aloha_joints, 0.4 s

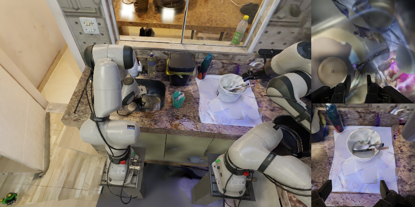R joints 39 -80 -36 -160 -48 107 27, 344 -365 565, 45 1 -89, 1 -100 0, 89. L joints 5 41 3 -140 36 194 -5, 464 284 91, 18 -9 -98, -43 -90 1, 34. Camera -316 74 1241, 57 6 -82, 9 -100 -1
[0.081, 0.718, 0.046, -2.450, 0.625, 3.378, -0.081, 0.38, 0.682, -1.400, -0.635, -2.785, -0.837, 1.863, 0.470, 1.00]

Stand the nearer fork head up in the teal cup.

[0.091, 0.746, 0.059, -2.434, 0.644, 3.401, -0.050, 0.38, 0.682, -1.400, -0.635, -2.785, -0.837, 1.863, 0.470, 1.00]
